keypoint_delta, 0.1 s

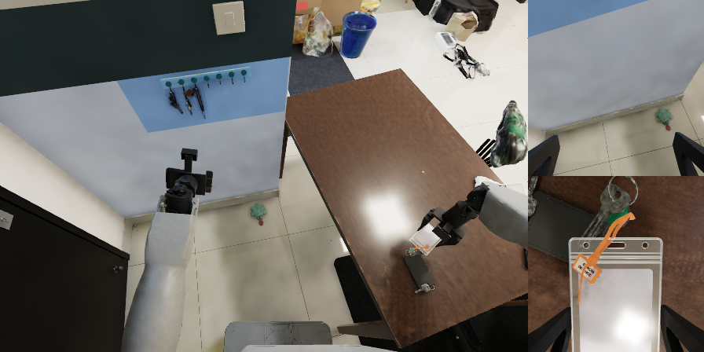R 551 861 265, -32 91 -26, -61 1 79, 67. L -235 726 433, -9 62 78, 98 17 -2, 89. Base. Camera 941, 0 86 50, 100 1 0

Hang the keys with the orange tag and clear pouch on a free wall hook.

R500500500497500504504500495 B510502510
